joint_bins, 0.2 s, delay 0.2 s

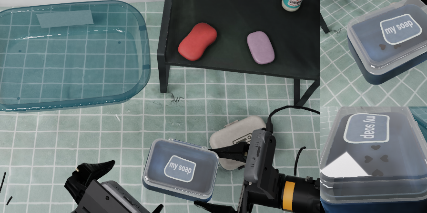R joints 8 64 -9 -83 -55 41, 158 -84 151, 29 87 -40, 95 -31 1, 88. L joints -87 56 -31 57 40 -79, 132 50 207, 57 -55 -60, -70 -71 -1, 99. Camera -5 9 890, 38 -1 -93, -4 -100 0

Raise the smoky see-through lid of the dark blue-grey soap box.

128 128 128 128 128 129 121 128 129 129 130 128 124 255
